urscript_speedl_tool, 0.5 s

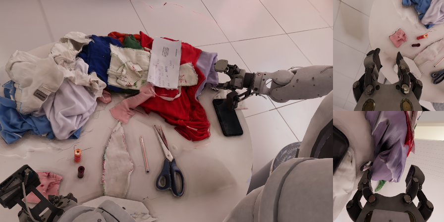R 419 768 697, -83 44 34, -41 -90 16, 100. L -75 655 142, -45 82 34, 61 0 80, 41. Camera 822, 24 81 53, 96 -28 0

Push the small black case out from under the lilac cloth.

speedl(in_tool([0.018, 0.002, 0.004, 0.00, 0.00, 0.00]), a=5) # right
rq_move(43) # right
speedl(in_tool([0.000, 0.000, 0.000, 0.00, 0.00, 0.00]), a=5) # left
rq_move(166) # left
